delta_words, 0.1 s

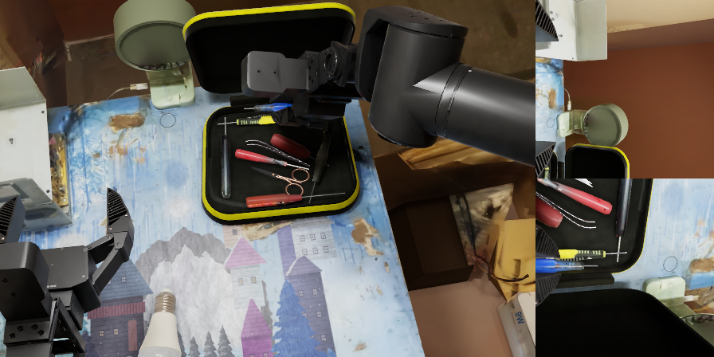R 20 815 470, -39 88 26, -4 -30 95, 15. L -223 647 268, -10 27 96, 99 0 10, 94. Camera 863, 0 92 40, 100 0 0

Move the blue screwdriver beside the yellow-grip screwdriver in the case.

R left 1 down 4 tipaway 0 close 15
